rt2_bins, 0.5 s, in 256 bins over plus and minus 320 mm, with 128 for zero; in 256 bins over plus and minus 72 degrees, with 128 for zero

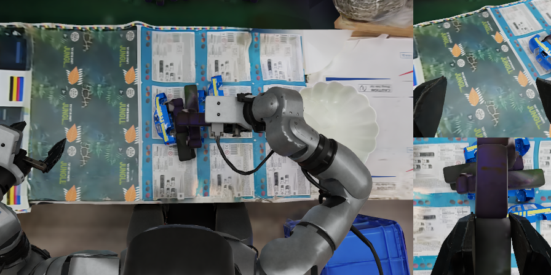R 266 -63 157, 2 49 -87, 100 0 2, 29. L 228 279 198, 73 -33 -60, -37 -93 6, 80. Camera 143 3 872, 12 -5 -99, 0 -100 5

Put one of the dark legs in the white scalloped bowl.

0 131 125 127 130 128 124 255 128 128 128 128 128 128 0
